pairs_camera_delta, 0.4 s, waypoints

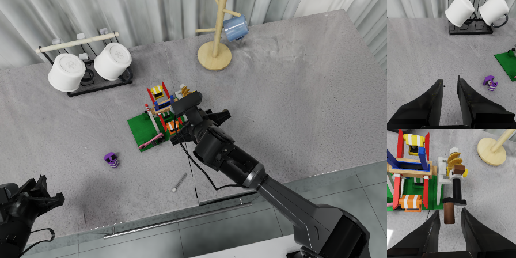R 8 -29 684, -15 -28 95, 89 -46 0, 28. L -366 127 580, -16 -51 85, 98 -19 7, 18. Camera 759, -1 -40 -92

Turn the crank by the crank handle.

R: position x=-1 y=+0 z=+0 rotation rx=+0.1 ry=-0.2 rz=-0.1 grip=-4 | L: position x=+0 y=+0 z=+0 grip=-1
